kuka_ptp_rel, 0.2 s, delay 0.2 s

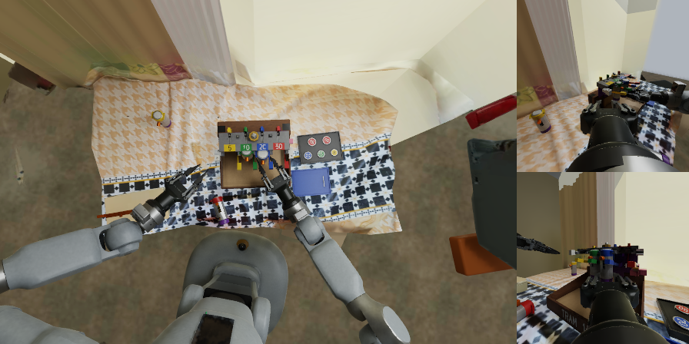R joints -52 51 -29 85 36 28 -1, 517 -28 101, 74 67 4, 67 -74 -1, 38. L joints 3 -8 87 -124 -60 -19 -22, 435 158 170, 78 -52 -34, -56 -83 0, 31. Camera 364 -40 1082, 10 2 -99, 18 -98 0

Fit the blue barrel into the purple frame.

R: PTP_REL {A1 0.06, A2 0.03, A3 0.02, A4 -0.18, A5 0.09, A6 0.07, A7 -0.16}
R: GRIP(0.5)
L: GRIP(29.7)
